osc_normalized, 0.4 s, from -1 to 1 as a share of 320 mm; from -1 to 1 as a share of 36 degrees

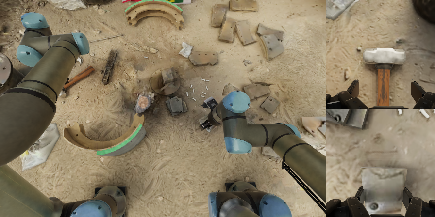R 348 -179 48, 0 0 -100, 49 -87 0, 66. L 610 579 84, -19 22 -96, 76 65 0, 87. Camera 182 69 817, 31 -2 -95, -3 -100 1

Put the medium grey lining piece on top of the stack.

[0.019, 0.022, 0.039, 0.000, 0.000, 0.000, 0.42, 0.000, 0.000, 0.000, 0.000, 0.000, 0.000, -0.99]
